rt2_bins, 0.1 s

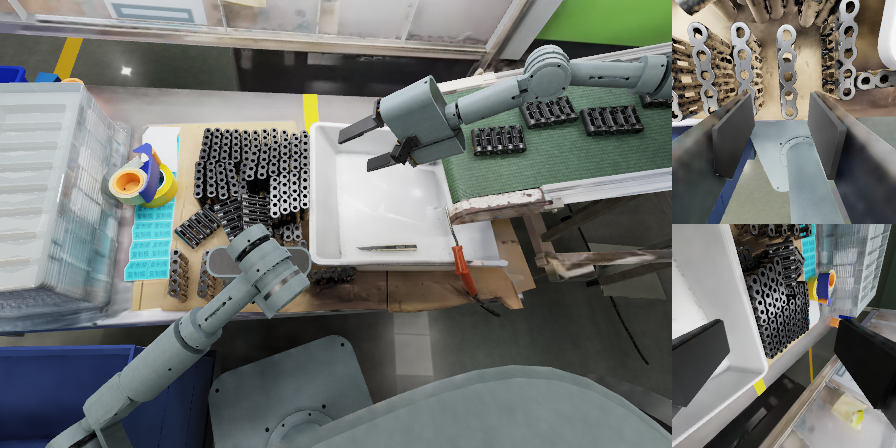R 542 -250 302, 32 62 -71, 33 63 70, 88. L 403 -26 132, 14 -5 -99, -30 -95 0, 44. Base. Head -20 67. Camera 215 -20 792, 35 -25 -90, -33 -94 13

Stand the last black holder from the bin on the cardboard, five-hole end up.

0 128 128 128 128 128 128 0 141 135 142 127 128 127 127 128 128 128 128 128
